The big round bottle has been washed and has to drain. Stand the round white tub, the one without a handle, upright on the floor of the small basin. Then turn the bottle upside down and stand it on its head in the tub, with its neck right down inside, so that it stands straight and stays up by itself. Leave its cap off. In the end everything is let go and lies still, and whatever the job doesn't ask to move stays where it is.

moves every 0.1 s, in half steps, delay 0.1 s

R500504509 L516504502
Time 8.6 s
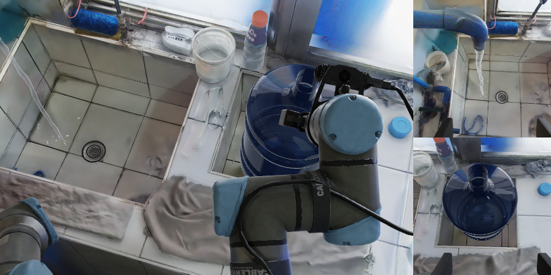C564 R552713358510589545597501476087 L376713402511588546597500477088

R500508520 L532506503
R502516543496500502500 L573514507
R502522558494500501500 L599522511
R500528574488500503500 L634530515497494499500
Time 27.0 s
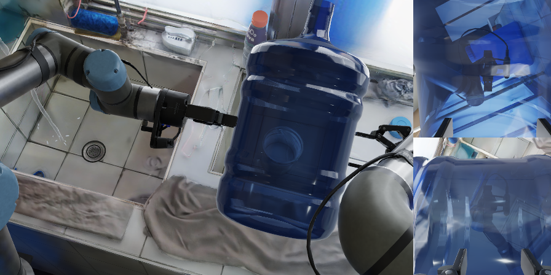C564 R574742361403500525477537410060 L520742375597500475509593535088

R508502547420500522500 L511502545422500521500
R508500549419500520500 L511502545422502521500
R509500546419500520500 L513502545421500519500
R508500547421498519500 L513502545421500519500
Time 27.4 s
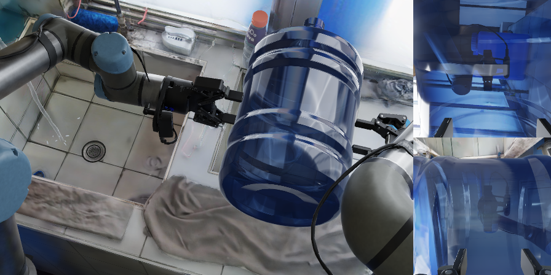C564 R576742369403500525475487404060 L522742383597501475496599487088

R508502547422498521500 L513502545419500520500
R508502547422500521500 L512502547421500519500
R508502547420500522500 L511502545421500519500
R508502547419500520500 L510504543422500521500
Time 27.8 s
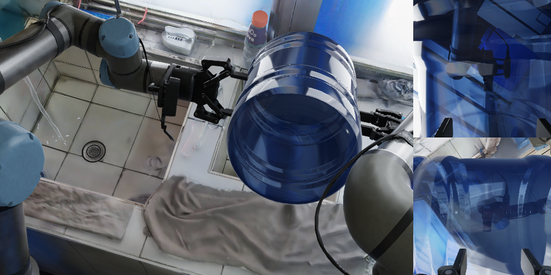C564 R578743377403500525480440423060 L524742392597500475485579441088

R508504547419500520500 L511504545422500521500
R508508547419500520500 L513508545421500519500
R507510550422500521500 L514510546421500519500
R509518555427498519500 L514518551427500519500
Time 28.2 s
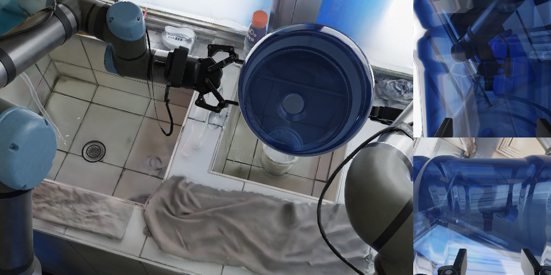C564 R580744386403500526490408462060 L526743400597500475477539411088

R511522559434500518500 L514524557434500518500
R508526553455498511500 L513528549457500510500
R506526543473500508500 L511528541474500505500
R502516523490498502500 L507518521492500501500
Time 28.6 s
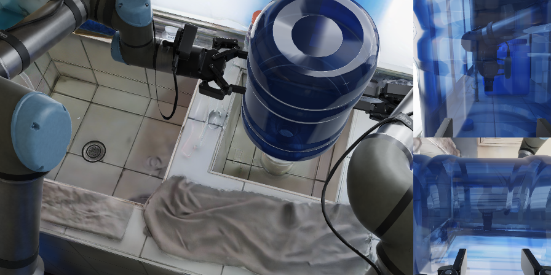C564 R583748395403500525499400497060 L528747409597500475475502403088

R499506512 L504508509
R496498502
R496500502
R496500502
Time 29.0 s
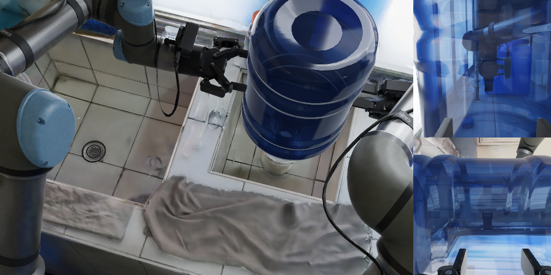C564 R583749397403500525500400500060 L528749411597500475475499403088

R496500502
R496498502
R496498502
R496498502
R496500500
R496500500
R496500500
R496498502
R496498502
R496510502500500500500 L503512501
R496522502 L503522501
R496552502503500501500 L503552501504500498500
R496570502504500500500 L502572499
R496594502 L502596499
R496602502 L502602499
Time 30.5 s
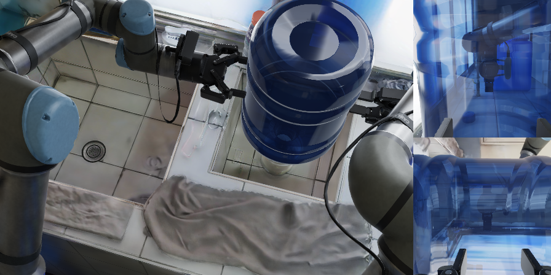C564 R583759397403500525500400498060 L529758412597500475475501403088

R496602502 L501602497
R496592502 L501594497
R496568502 L501572497
R496552502 L500554500
